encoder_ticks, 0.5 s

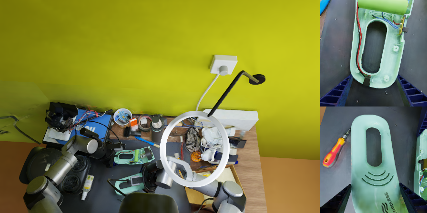R joints -51 -35 58 -109 -59 72 -122, 283 38 83, -3 47 -88, 96 26 10, 82. L joints -43 50 -43 -72 86 63 152, 409 190 23, 5 -48 -88, -98 -21 6, 75. Camera 67 -38 1340, 46 1 -89, 6 -100 2
1465,1651,2709,803,1375,2868,659,82,1563,2612,1559,1233,3029,2765,3777,75

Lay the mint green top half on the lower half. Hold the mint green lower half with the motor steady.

1504,1680,2648,801,1400,2926,655,70,1563,2612,1559,1233,3029,2765,3777,70
